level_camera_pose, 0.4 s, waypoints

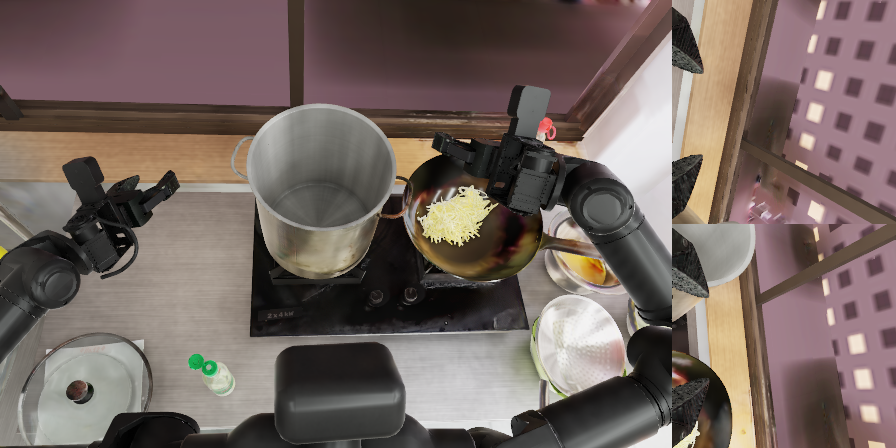R 280 724 565, -15 62 77, 98 19 3, 74. L -320 874 556, 14 47 87, 95 -30 0, 74. Camera 1347, 6 89 46, 100 -7 0
R570681391485562577598519503074 L420719389514547587595470500074

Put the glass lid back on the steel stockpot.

R570681391485562577598519503075 L404750368508542590596473504075
